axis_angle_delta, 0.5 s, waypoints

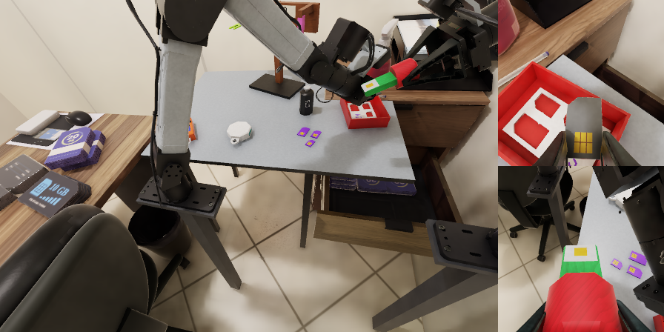R 208 -129 217, -20 81 -55, 98 22 -3, 40. L 355 -100 90, 55 -61 -57, -73 -68 2, 23. Camera -241 4 438, 62 29 -73, 28 -95 -14

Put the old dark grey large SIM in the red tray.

right position: 0.0 0.0 0.0; rotation: -0.74 -0.44 0.51 0.3; gripper: 3.3
left position: 1.1 -0.4 -4.1; rotation: 0.28 0.13 0.95 4.8; gripper: 1.6
